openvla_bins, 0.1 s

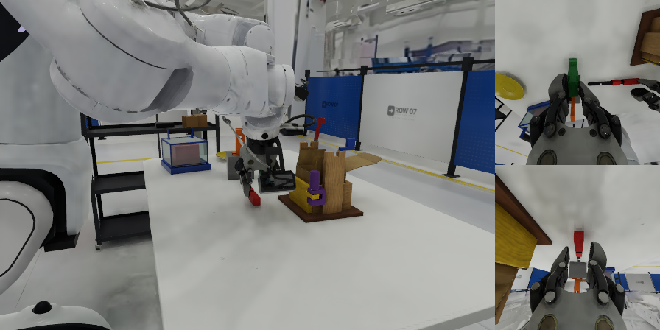R 16 54 737, -6 81 58, -98 6 -18, 37. L 68 -96 935, 17 96 20, 12 18 -98, 15. Camera 267, 0 -97 -24

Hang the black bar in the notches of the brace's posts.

128 130 129 128 128 128 89 128 129 128 128 128 128 0
